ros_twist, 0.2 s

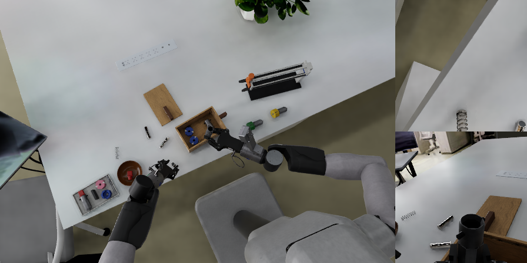R 449 46 156, 75 64 -18, 60 -76 -23, 25. L 409 231 73, 26 -43 -86, 86 51 0, 35. Camera 283 172 1120, 20 -9 -98, -41 -91 0

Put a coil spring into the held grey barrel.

right_twist: {linear: {x: 0.000, y: 0.000, z: 0.000}, angular: {x: 0.00, y: 0.00, z: 0.00}}
right_gripper: {position: 0.012}
left_twist: {linear: {x: -0.002, y: -0.004, z: -0.044}, angular: {x: 0.00, y: 0.00, z: 0.00}}
left_gripper: {position: 0.034}
